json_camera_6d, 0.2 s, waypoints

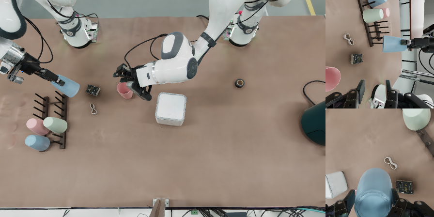R -480 -120 899, 53 44 72, -75 -15 64, 63. L -189 -136 838, -82 -1 57, -52 -40 -75, 36. Camera 1054, -2 -35 -94
{"right": {"position": [-0.480, -0.120, 0.899], "rotation": [-0.397, 0.883, -0.251, -0.749, -0.153, 0.645], "gripper": 0.063}, "left": {"position": [-0.189, -0.136, 0.838], "rotation": [-0.241, 0.916, -0.320, -0.521, -0.401, -0.754], "gripper": 0.036}}

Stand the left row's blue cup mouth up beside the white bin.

{"right": {"position": [-0.450, -0.130, 0.893], "rotation": [-0.376, 0.892, -0.251, -0.630, -0.048, 0.775], "gripper": 0.024}, "left": {"position": [-0.193, -0.139, 0.807], "rotation": [-0.234, 0.914, -0.332, -0.390, -0.401, -0.829], "gripper": 0.036}}
